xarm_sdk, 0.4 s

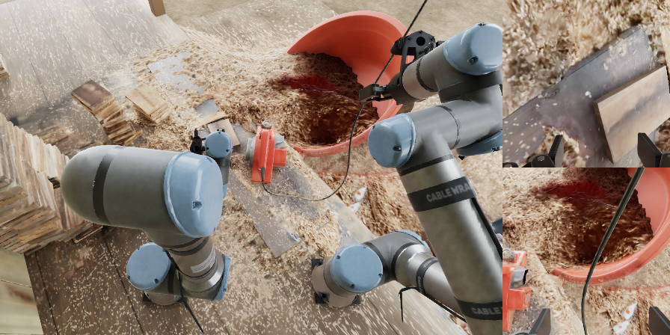R 375 -328 417, 52 0 -86, 0 -100 0, 88. L 459 117 66, 53 5 -84, 84 7 54, 70. Camera -150 14 926, 52 -1 -85, 1 -100 1
right.set_servo_cartesian([375.1, -328.0, 417.1, -180.0, -31.1, -0.1])
right.set_gripper_position(850)
left.set_servo_cartesian([458.6, 116.7, 66.2, 147.5, -0.4, 95.3])
left.set_gripper_position(682)

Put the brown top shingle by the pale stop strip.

left.set_servo_cartesian([448.6, 120.2, 92.0, 147.9, -0.3, 95.3])
left.set_gripper_position(677)
